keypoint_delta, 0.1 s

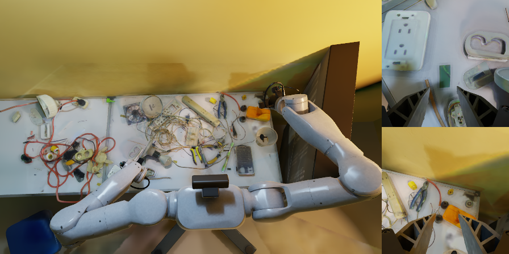R 338 1020 465, -16 83 54, 96 1 27, 29. L -316 1273 162, -23 97 12, 47 0 88, 35. Camera 1341, -1 95 31, 100 2 0

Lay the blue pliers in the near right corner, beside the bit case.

R509514516520508496513506489 L500500500502500504498500496
